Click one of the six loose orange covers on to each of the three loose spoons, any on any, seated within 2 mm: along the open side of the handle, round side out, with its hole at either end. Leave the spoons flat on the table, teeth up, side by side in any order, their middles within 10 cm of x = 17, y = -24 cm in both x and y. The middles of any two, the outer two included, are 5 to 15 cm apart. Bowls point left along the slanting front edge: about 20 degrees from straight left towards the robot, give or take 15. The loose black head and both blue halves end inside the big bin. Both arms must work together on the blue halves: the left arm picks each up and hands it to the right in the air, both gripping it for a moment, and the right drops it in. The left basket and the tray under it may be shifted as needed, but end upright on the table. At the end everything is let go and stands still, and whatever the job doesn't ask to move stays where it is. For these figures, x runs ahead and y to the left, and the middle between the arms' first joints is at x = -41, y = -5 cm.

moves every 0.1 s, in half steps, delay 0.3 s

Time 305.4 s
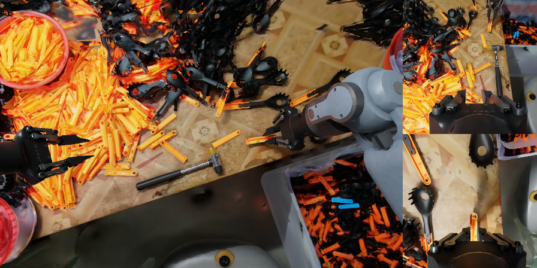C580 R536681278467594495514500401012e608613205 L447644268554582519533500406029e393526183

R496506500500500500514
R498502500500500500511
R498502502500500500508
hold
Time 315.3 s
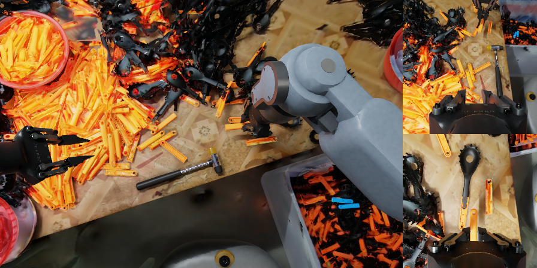C580 R522673284483599499510501401012e597601219 L447644268554582519533500406029e393526183

Re497510494
R492500497
R496500498
R496500498
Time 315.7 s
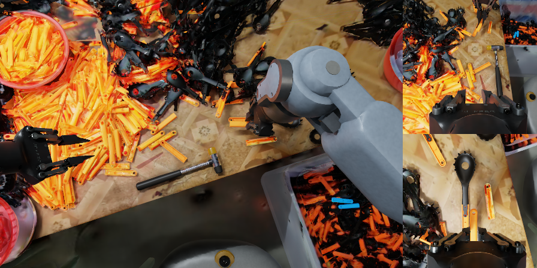C580 R525675286484599501499500400012e597603218 L447644268554582519533500406029e393526183

R496498498
R496498500
R496498500
R496498500
R496498500
R496498500
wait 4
R502502504
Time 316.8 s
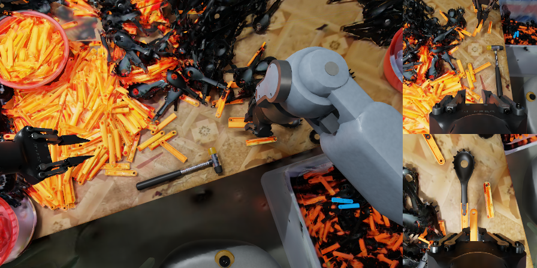C580 R524675285483599500499500400012e596604218 L447644268554582519533500406029e393526183

R501506508
R505514518500502500490
R506520525
R508524521500504500490
R507524515
R504520504
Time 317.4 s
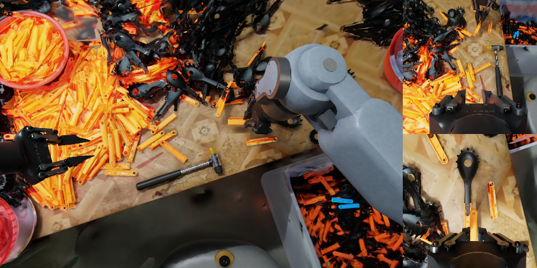C580 R524677288483599500499500400012e595604218 L447644268554582519533500406029e393526183

R502516498
R500514498e491514493
R500514498e491514493
R500514496
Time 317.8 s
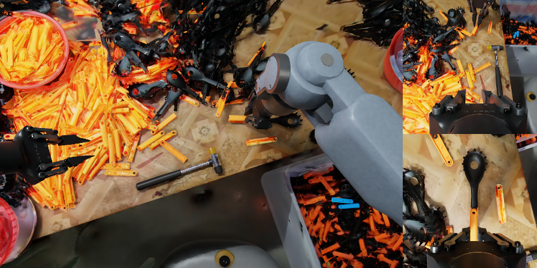C580 R525681291483599501497501400012e593605218 L447644268554582519533500406029e393526183

R502516498
R502512496
R504508496
R504502494
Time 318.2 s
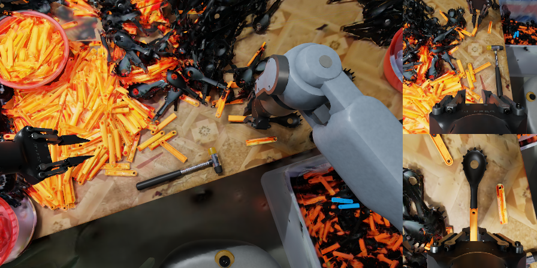C580 R525682291483598501497501400012e592606217 L447644268554582519533500406029e393526183

R507498493
R513484489
R515472485
R520460482
R520454480
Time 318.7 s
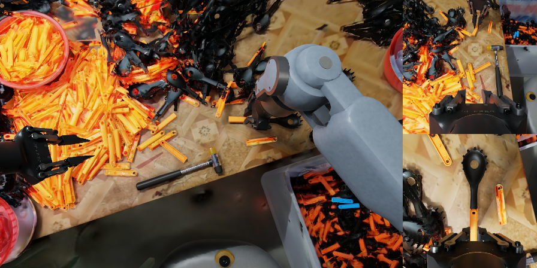C580 R525682290483598501497500400012e593607217 L447644268554582519533500406029e393526183

R517464485
R511476489
R506488495
R502496498
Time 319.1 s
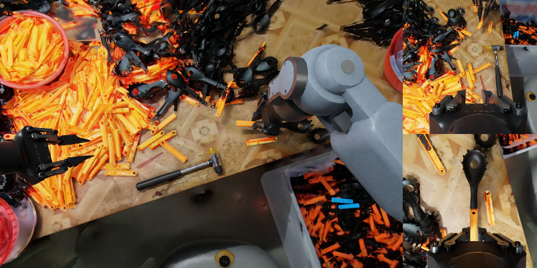C580 R529675286483598500497500400012e599605216 L447644268554582519533500406029e393526183

hold
hold
hold
R506500500504492498490
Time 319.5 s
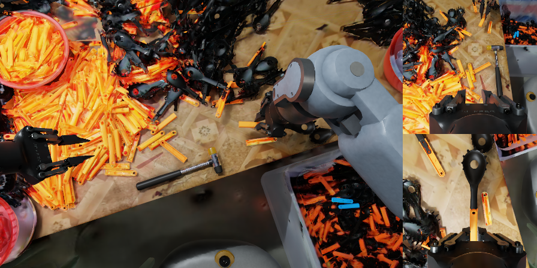C580 R530672285483599501497500400012e601604216 L447644268554582519533500406029e393526183

R512498503508484497490
R521498508517468493490
R529496510523454492490
R533494509525446490490
R533494509525444486490
R531494509525444484490
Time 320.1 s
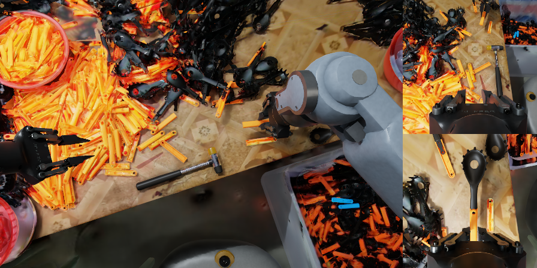C580 R533672286485599507515509402012e605603215 L447644268554582519533500406029e393526183

R531490511523444484490
R535490511522444482490e545460496
R535488511522444482490e544454498
R537488511518444477490
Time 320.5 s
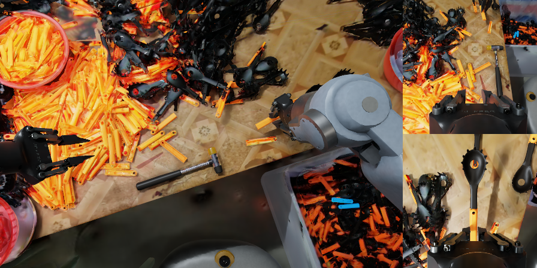C580 R540671288490598519555522419012e613600212 L447644268554582519533500406029e393526183

R535490511516444475490
R531490513514444477490
R537492511512446475490
R537494511510446473490
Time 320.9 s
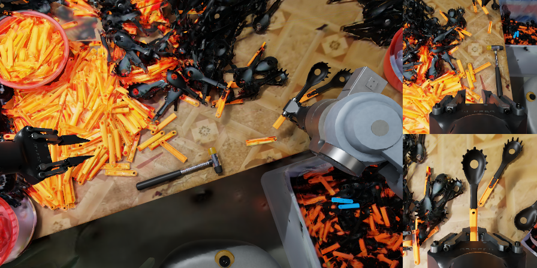C580 R548669291494595530586520453012e621592211 L447644268554582519533500406029e393526183

R535496509508444473490e520452504
R535498511504444472490e517444509
R541496513502444472490
R541498515500446472490
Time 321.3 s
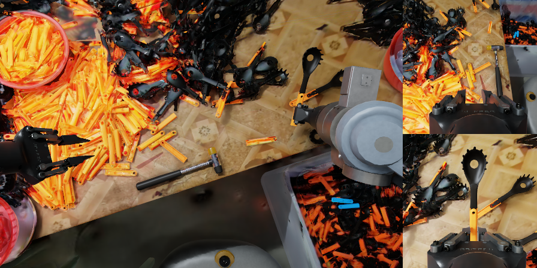C580 R555668293497593536600505494012e626585211 L447644268554582519533500406029e393526183

R547498514498448470490
R551490520497446468490e444324550
R553492520494444469490e432354541
R554490525492444469490
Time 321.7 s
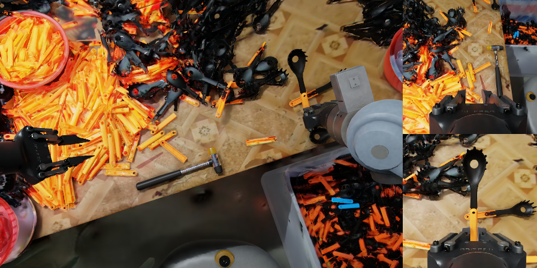C580 R561669294499593536592487536012e626567215 L447644268554582519533500406029e393526183

R553494520490448471490
R545494520488448475490
R545496518486446477490e428444520
R542494522484446479490e416446521
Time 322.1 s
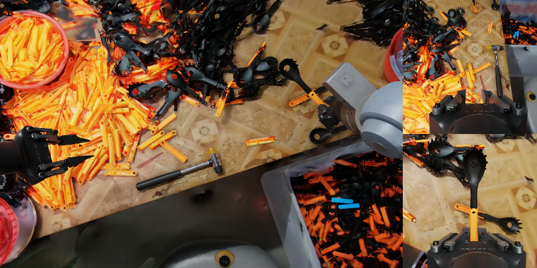C580 R568669296504595532569475568012e616542222 L447644268554582519533500406029e393526183

R548492522484446477490
R548494524482446480490
R543498520479446482490
R540504521481448484490
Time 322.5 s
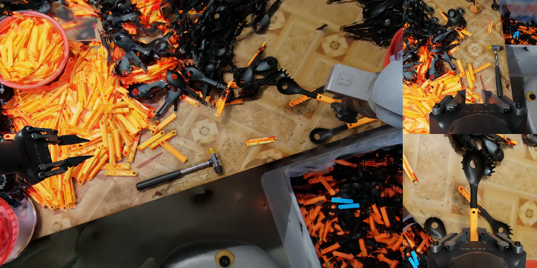C580 R576669298508597521525477594012e601532227 L447644268554582519533500406029e393526183

R539510517479448486490e483538515
R531526515485462489490e497550514
R519540516490476495490
R510550505494488498490
